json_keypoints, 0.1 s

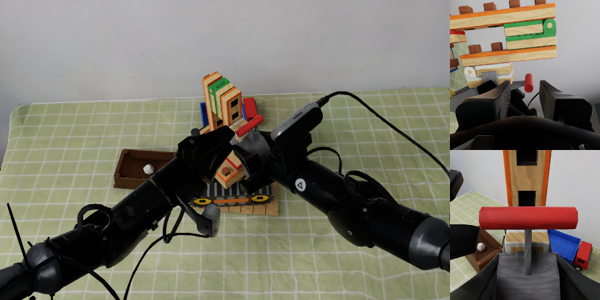R 333 -15 230, 71 63 -33, 67 -75 1, 41. L 304 23 280, 70 -71 -1, -6 -8 99, 35. Camera 13 -3 711, 54 5 -84, 1 -100 -5
{"right": {"points": [248.3, -90.7, 269.1, 312.6, 7.4, 229.4, 353.2, -38.1, 229.8]}, "left": {"points": [219.7, 107.8, 281.7, 302.5, 20.4, 307.2, 305.8, 24.8, 252.8]}}

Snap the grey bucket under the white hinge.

{"right": {"points": [248.3, -90.8, 269.3, 314.8, 4.6, 229.4, 350.9, -35.9, 229.6]}, "left": {"points": [219.8, 104.8, 279.5, 301.9, 16.6, 304.2, 305.2, 21.2, 250.5]}}
